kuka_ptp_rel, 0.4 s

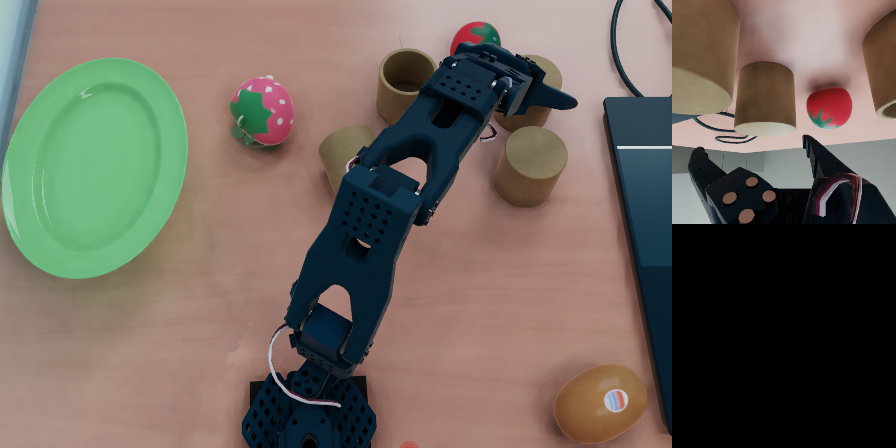R joints 34 30 -16 28 -88, 290 -206 73, 61 -40 -68, 57 82 2, 74. Camera -151 -12 650, 45 -3 -89, -5 -100 0

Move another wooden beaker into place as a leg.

PTP_REL {A1 1.32, A2 -20.98, A3 47.00, A4 -40.57, A5 0.90}
GRIP(74.5)
